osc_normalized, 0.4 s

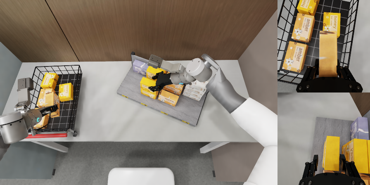R 545 -66 180, 27 59 -76, 94 -33 8, 49. L 417 385 197, 56 12 -82, 21 -98 0, 34. Camera 139 -25 879, 45 3 -89, 0 -100 -3

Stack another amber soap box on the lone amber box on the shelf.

[-0.244, 0.168, -0.086, -0.510, -0.226, 0.523, 0.29, 0.000, 0.000, 0.000, 0.000, 0.000, 0.000, 1.00]
